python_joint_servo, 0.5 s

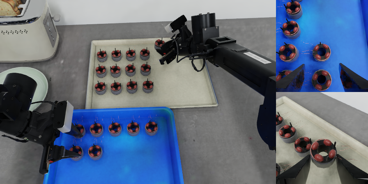R joints 9 149 124 -12 -25 -19, 648 -108 53, 62 55 -56, 66 -75 -1, 35. L joints -10 103 67 -47 37 80, 315 146 67, -2 -61 -79, -100 2 2, 47. Camera 74 14 604, 58 -4 -81, -7 -100 0
right.servo_j([0.163, 2.600, 2.172, -0.212, -0.441, -0.324])
right.gripper.move(0.035)
left.servo_j([-0.174, 1.801, 1.176, -0.825, 0.648, 1.389])
left.gripper.move(0.047)

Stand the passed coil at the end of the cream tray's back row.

right.servo_j([0.163, 2.636, 2.117, -0.122, -0.440, -0.323])
right.gripper.move(0.020)
left.servo_j([-0.238, 1.857, 1.107, -0.652, 0.637, 1.308])
left.gripper.move(0.048)
